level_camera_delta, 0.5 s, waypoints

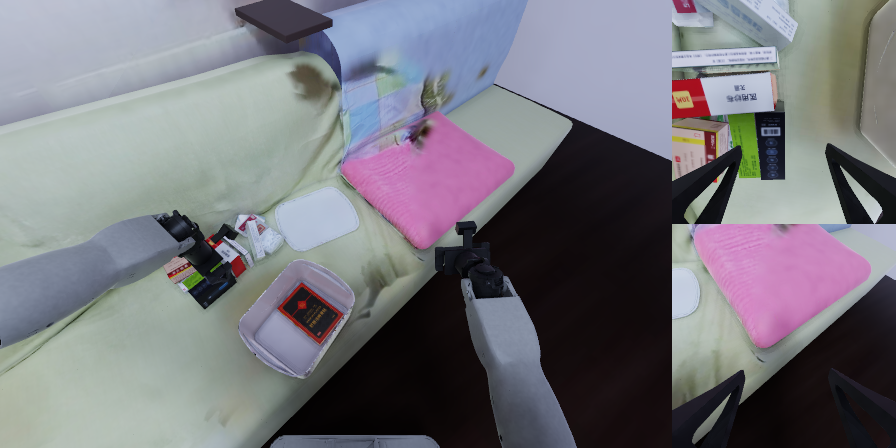R 336 717 445, 7 60 80, 99 -13 1, 89. L -331 754 399, 10 99 8, 74 -2 -67, 89. Base. Camera 886, 0 80 59, 100 -1 0

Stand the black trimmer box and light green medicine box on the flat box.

R500500500500500500500 L450507500492501512501 B500500500
